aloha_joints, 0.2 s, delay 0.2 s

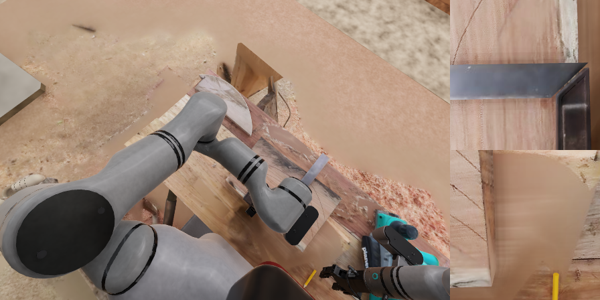R joints 49 71 -140 -90 -86 -88 226, 185 -251 95, -39 0 -92, -1 -100 0, 39. L joints -60 -111 137 98 124 96 -180, 203 40 60, -1 0 -100, -100 1 1, 30. Camera 126 122 721, 21 17 -96, 68 -74 2
[-1.053, -1.930, 2.392, 1.705, 2.168, 1.668, -3.145, 0.47, 0.850, 1.238, -2.449, -1.570, -1.493, -1.544, 3.952, 0.61]

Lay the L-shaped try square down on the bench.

[-1.146, -1.884, 2.258, 1.800, 2.052, 1.802, -3.207, 0.00, 0.851, 1.238, -2.449, -1.571, -1.493, -1.544, 3.952, 0.62]
